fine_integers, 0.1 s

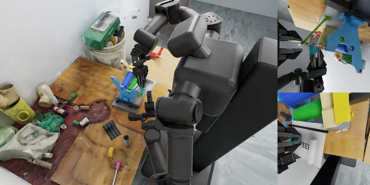R 271 -59 178, -31 38 -87, -95 -7 30, 11. L 201 -21 168, 43 -90 -4, 19 5 98, 20. Camera -1 540 1028, 25 -52 -82, -90 -44 0
27075,-5942,17793,-21214,21020,7767,1144,20086,-2069,16830,15289,5113,1954,2006

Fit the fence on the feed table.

26480,-5436,17979,-21274,20874,8083,0,20380,-2612,16765,15301,5120,1955,1848
